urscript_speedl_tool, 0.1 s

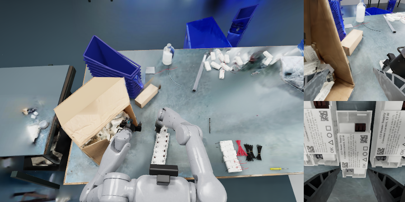R 28 1338 585, -23 97 5, -20 0 -98, 47. L -129 1149 552, 18 56 81, 98 1 -22, 78. Camera 1358, -1 85 53, 100 1 0

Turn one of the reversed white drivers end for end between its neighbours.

speedl(in_tool([-0.067, 0.001, 0.004, 0.00, 0.00, 0.00]), a=5) # right
rq_move(84) # right
speedl(in_tool([0.000, 0.000, 0.000, 0.00, 0.00, 0.00]), a=5) # left
rq_move(0) # left
